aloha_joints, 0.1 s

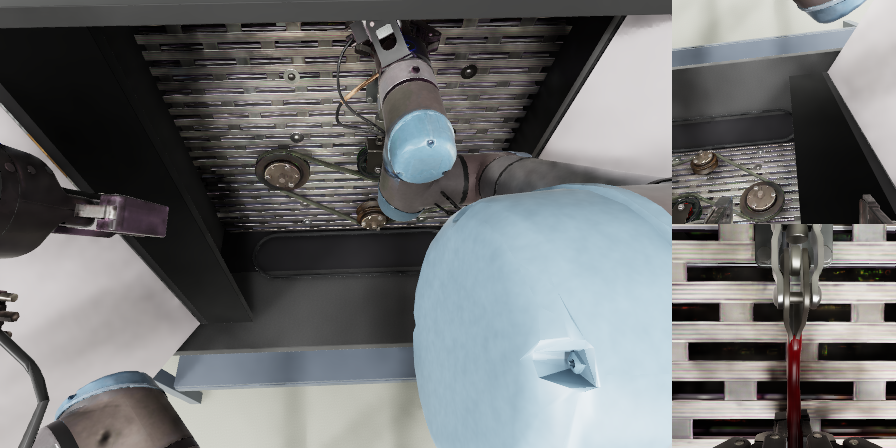R joints 97 -70 111 -222 -91 1, 682 -5 652, 99 10 4, -10 99 0, 10. L joints 49 -147 114 -79 -72 -36, 260 279 643, 48 0 -88, 2 100 1, 88. Camera 66 45 939, 57 4 -82, 6 -100 0
[0.853, -2.573, 1.986, -1.370, -1.256, -0.622, 1.00, 1.692, -1.230, 1.932, -3.875, -1.590, 0.010, 0.12]

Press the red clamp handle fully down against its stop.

[0.853, -2.573, 1.986, -1.370, -1.256, -0.622, 1.00, 1.695, -1.249, 2.017, -4.018, -1.592, 0.008, 0.00]
